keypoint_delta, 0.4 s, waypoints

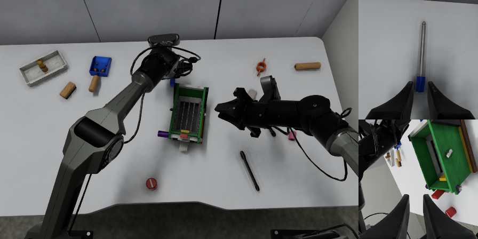R 103 652 307, -74 56 37, 41 82 -40, 17. L -34 781 504, 7 91 42, 99 -10 4, 18. Camera 853, -1 92 40, 100 1 0

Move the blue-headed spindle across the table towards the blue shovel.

R500500500498496502502504498 L505515512495499503504498505
